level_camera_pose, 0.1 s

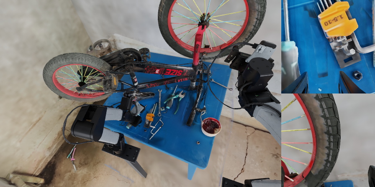R 349 469 508, 34 -5 94, 91 26 -32, 97. L -177 894 460, 30 91 28, 75 -4 -66, 36. Camera 960, -14 79 59, 98 18 0
R587617377534495594591526468097 L456723365530591528575496434036

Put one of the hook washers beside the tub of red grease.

R587617377534495594591526468098 L448722368538586533569498428037
